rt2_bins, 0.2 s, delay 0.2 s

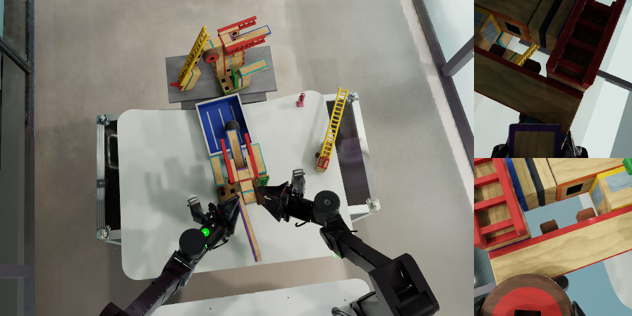R 338 -67 191, 47 86 -21, -39 -1 -92, 51. L 325 -1 195, 67 -70 -25, 40 6 92, 31. Camera 150 25 1200, 29 -4 -96, -13 -99 0

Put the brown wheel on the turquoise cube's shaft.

0 128 128 129 124 128 133 159 128 129 127 124 128 124 212
